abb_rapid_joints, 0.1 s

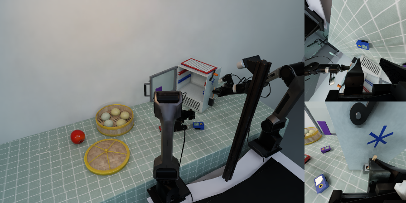R joints -5 84 -29 -48 -27 31, 367 -250 144, 82 29 -49, 34 -94 2, 6. L joints -29 99 -46 -84 37 -99, 269 7 100, 14 -75 -64, 67 55 -50, 60. Camera -441 580 841, 73 -37 -58, -45 -89 0
T_ROB_R: MoveAbsJ [-5.4,84.4,-28.6,-47.6,-27.1,30.9], vmax, fine, tool0;
T_ROB_R: g_MoveTo 5.9;
T_ROB_L: MoveAbsJ [-29.3,98.7,-46.3,-84.2,36.7,-98.8], vmax, fine, tool0;
T_ROB_L: g_MoveTo 60.2;

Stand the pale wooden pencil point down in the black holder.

T_ROB_R: MoveAbsJ [-5.0,85.1,-28.3,-46.1,-27.8,29.0], vmax, fine, tool0;
T_ROB_R: g_MoveTo 0.0;
T_ROB_L: g_MoveTo 60.4;
